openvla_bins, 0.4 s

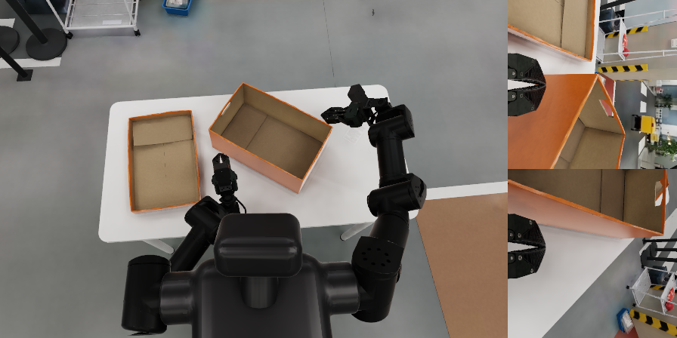R 271 -206 1280, -67 -7 74, 45 -83 32, 0. L -126 -47 1223, -20 -68 71, 97 -21 8, 0. Camera 1218, 0 -36 -93

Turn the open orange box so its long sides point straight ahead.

127 129 127 128 128 128 0 129 126 129 128 128 129 0
